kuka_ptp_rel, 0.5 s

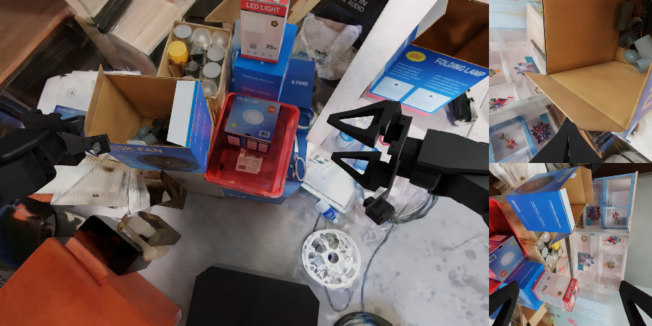R joints -95 35 74 -87 1 43 -22, 522 -33 584, 27 87 -40, 21 36 91, 99. L joints 117 -73 -113 91 26 -37 -30, 523 458 492, 79 9 -61, -60 -8 -79, 0. Camera 349 86 976, 27 5 -96, 17 -99 0

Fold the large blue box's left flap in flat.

R: GRIP(99.8)
L: PTP_REL {A1 -5.11, A2 1.07, A3 -0.83, A4 2.98, A5 0.14, A6 7.25, A7 -1.96}
